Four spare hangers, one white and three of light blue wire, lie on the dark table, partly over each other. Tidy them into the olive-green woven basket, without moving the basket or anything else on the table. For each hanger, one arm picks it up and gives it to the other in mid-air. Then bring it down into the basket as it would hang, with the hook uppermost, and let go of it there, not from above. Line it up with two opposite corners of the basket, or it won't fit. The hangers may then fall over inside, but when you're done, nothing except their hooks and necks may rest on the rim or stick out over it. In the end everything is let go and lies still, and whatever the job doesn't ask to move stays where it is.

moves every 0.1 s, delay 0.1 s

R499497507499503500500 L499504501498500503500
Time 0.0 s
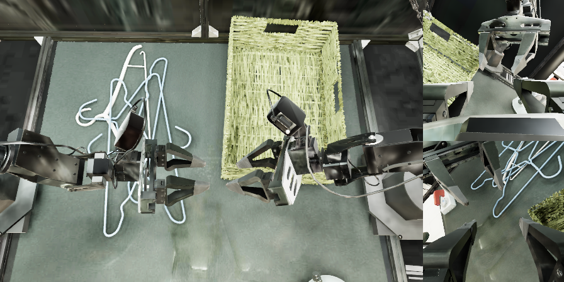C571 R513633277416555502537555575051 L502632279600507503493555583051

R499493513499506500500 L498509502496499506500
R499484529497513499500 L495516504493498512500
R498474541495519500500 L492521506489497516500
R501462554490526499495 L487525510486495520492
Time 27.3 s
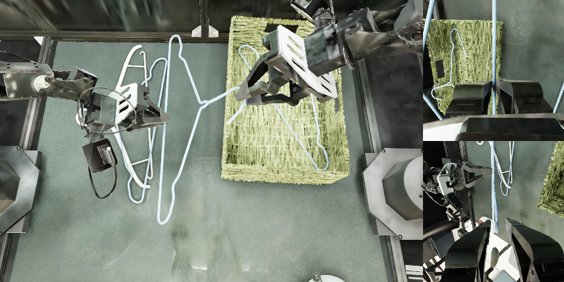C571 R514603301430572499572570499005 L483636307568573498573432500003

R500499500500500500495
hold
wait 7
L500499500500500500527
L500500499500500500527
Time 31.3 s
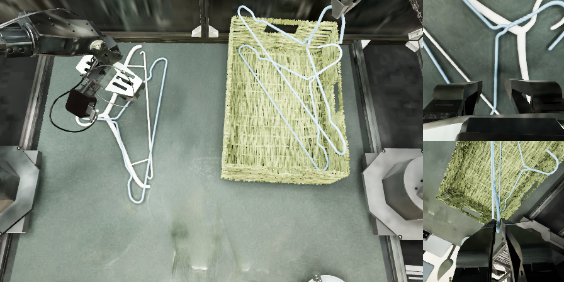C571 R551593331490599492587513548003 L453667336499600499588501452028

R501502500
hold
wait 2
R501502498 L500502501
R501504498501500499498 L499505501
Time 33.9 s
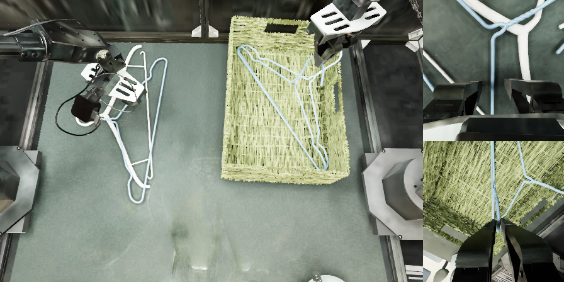C571 R556628332485598488586520548003 L452675337498600499587501451028

hold
R500499499501500501522 L500500500500500500472
R499499500501500501522 L500500500500500500472
R500499500500500501515 L500500500500500500486
hold
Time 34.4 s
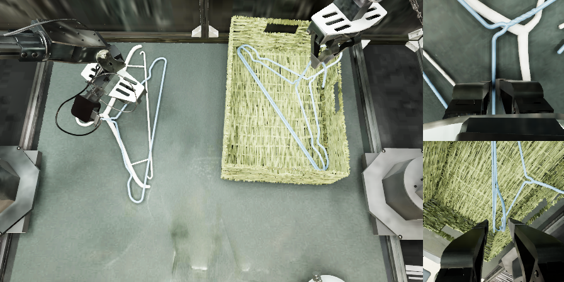C571 R556628332484598488586520548023 L452675337498600499587501451003

hold
hold
hold
R501494501 L500497500
R502488501 L500493499
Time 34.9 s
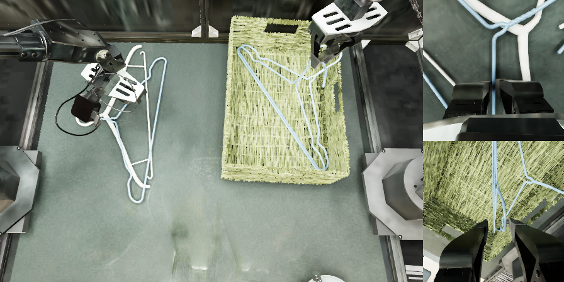C571 R556628332483598488586521548023 L452675337498600499587501451003

R502479502501501500516 L500479500
R500472503502502501516 L501466501
R497471502502503502510 L502453502501497499498
R494472500502504503500 L502447502501494500498
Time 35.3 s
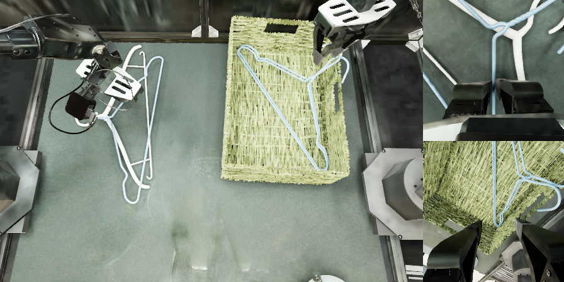C571 R557622331483598488586521547039 L451669336496600498587502452003

R489479498502505505500 L500448500501487501498
R485485495503505505500 L497453499501481502498
R482488492503504506500 L496462495501476504498
R481489491503504506500 L494469493501473505498
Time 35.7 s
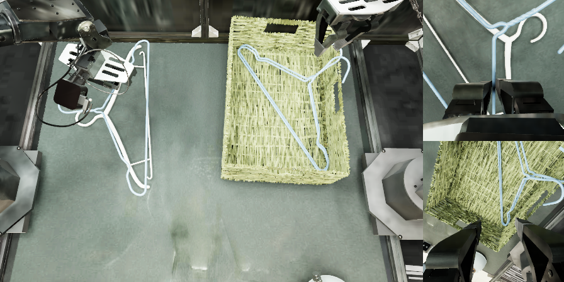C571 R555616331478597491588523542040 L448655335492600496595506469003

R482490491502505506500 L495473490500472505498
R483492490501505505500 L496474489500472505498
R484493489501505505500 L497475488499472504498
R483494489501504506500 L500476486498472504498
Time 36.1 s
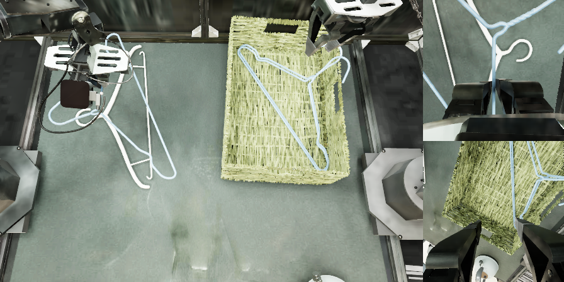C571 R549612328472596495589528537040 L444648332485598491599515505003

R484493488500504506500 L502476485497471503498
R484493489500505506500 L503476483496471503498
R484492488500505506500 L505477482496471502498
R484492487500504506500 L507478482496471501498
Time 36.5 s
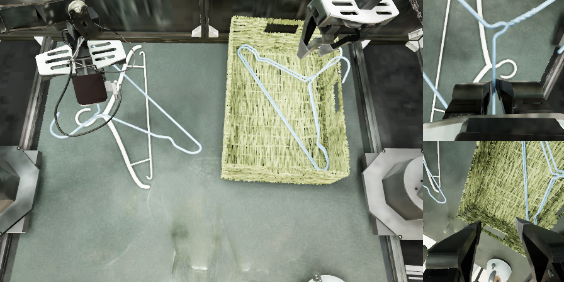C571 R544609324464593498588535531040 L441642326483596479586525544003

R485493488499504506500 L510478480495471501498
R485493487499504506500 L512479480495471500498
R486492487499505506500 L515479480494471499498
R485491487499504506500 L517480480494471498498
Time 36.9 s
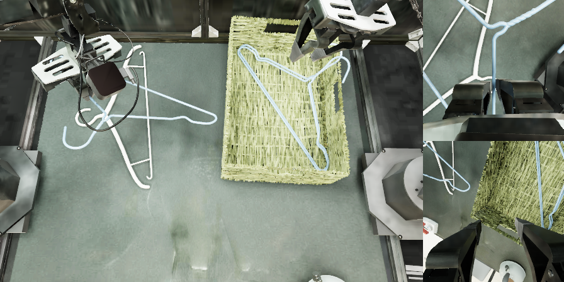C571 R539606320457590500587542525040 L443637319489594467563533570003

R486492487498504506500 L519480480494471498498
R486492487498504506500 L521481480494471497498
R487491487498504506500 L523481480494471496498
R487492485498504506500 L525482480494471495498
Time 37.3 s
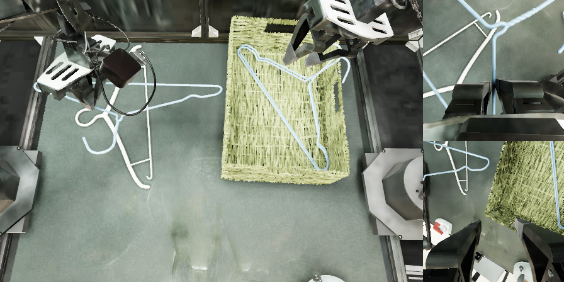C571 R535603316450587501585548520040 L447633312502591458533540586003

R487491485497504506500 L527484479494471495498
R487491485497504506500 L529486478494471495498
R488492485497503506500 L531486478494471494498
R488491486497503507500 L533487479494471493498
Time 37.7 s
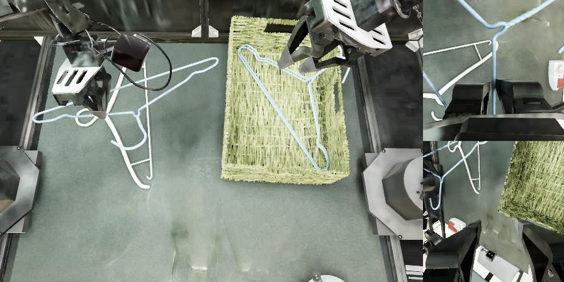C571 R532599311445583501583554514040 L454630306518588455503545589003

R489491486496504507500 L535487480495471493498
R489492485496503506500 L536488481495471492498
R489491485496503506500 L539488483496471491498
R489491484496503506500 L540488484496471491498
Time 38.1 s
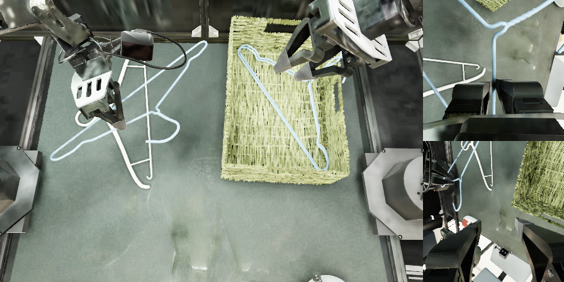C571 R529595307438579500578562507040 L465627299539583461473551581003

R489493485496503506500 L542488486497471491498
R488495486496502506500 L543489487498471490498
R487499489497502504500 L544490489499472490498
R486503491497501503500 L545489491500472490498
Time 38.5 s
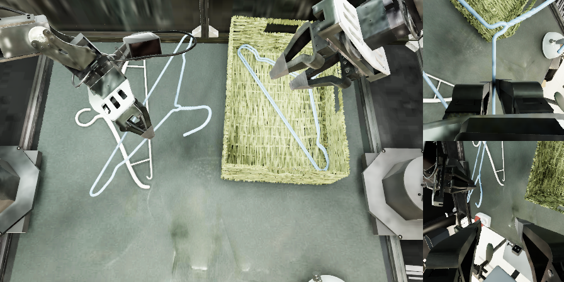C571 R526592302432574499574568501040 L478626294557578475448558563003

R487507494 L541489493501475490498
R487509497 L537492494502478492498
R490509499 L529495496502485494498
R493508499 L523495498503490495498
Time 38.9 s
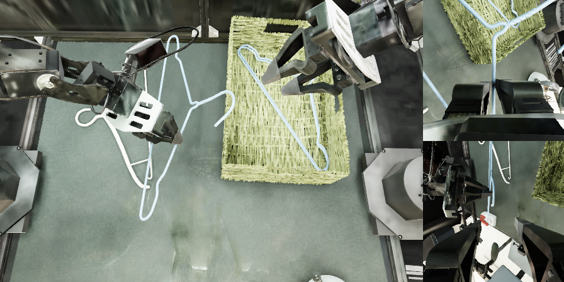C571 R524593300430572499572570499040 L490625291567574494435563542003

R495507499 L516492500503496496498
R495506500 L512491500503499496498
R496505500 L509490501502501496498
R496505500 L509491500502501496498
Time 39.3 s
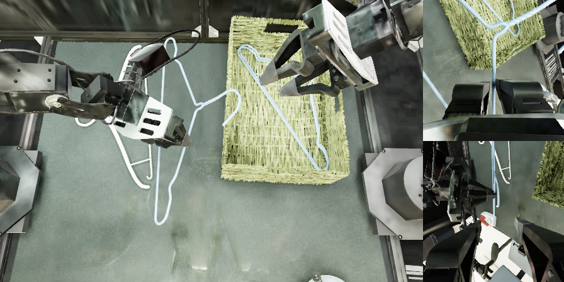C571 R523593300430572499572570499040 L493625291569573500433563539003

R496504499 L508492500502501497498
R497502499 L508492500502501497498
L506493499
L504495499
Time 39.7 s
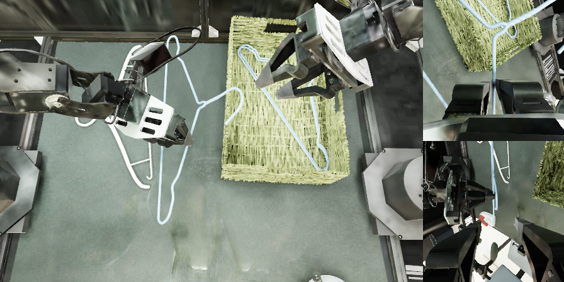C571 R522595300431572498572569499040 L494624291570571500434564540003

L502498500
hold
hold
hold
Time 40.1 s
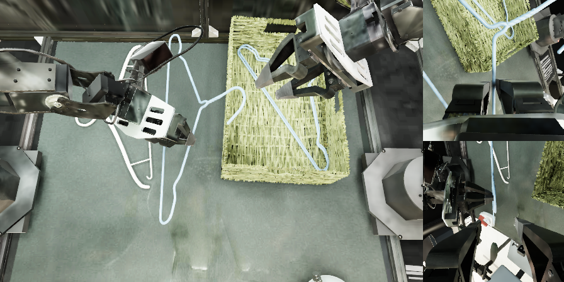C571 R522595300431573498573569499040 L495623291571571500435565540003

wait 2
R498502501
R495504501
R490510502501500500489
R487515502501499500489
R486518500501499499481
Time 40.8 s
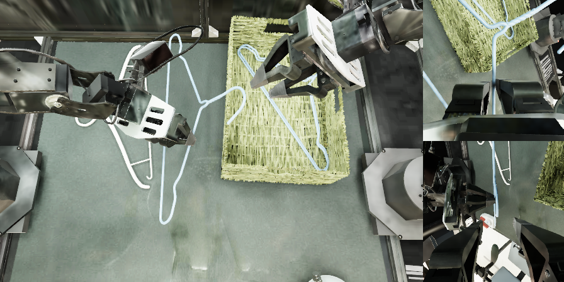C571 R519596301431572499572569499033 L495623291571571500435565540003

R485519500501499499486
R489516499501499499492
R493513499
R497508500
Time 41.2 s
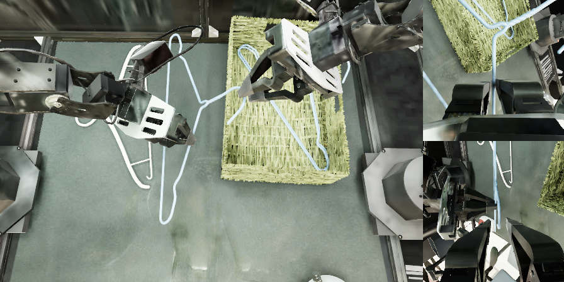C571 R514601301431572499572569500016 L495623291571571500435565540003

R500505500
R501504500
R502502500
R502502500
R502503499
R502503499
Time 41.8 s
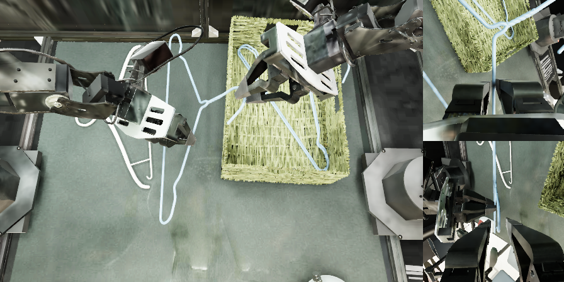C571 R514602301431573499573569500016 L495623291571571500435565540003

hold
hold
hold
hold
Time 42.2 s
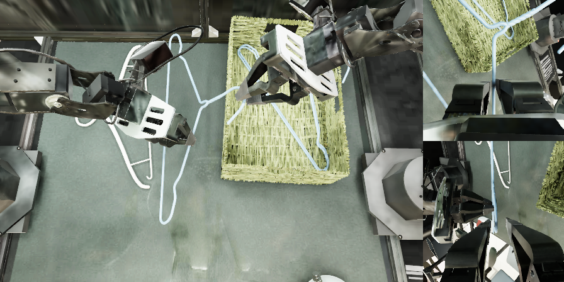C571 R514603301431573499573569501016 L495623291571571500435565540003

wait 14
R500500501500500500484
R500500501500500500484
R500500501500500500495
hold
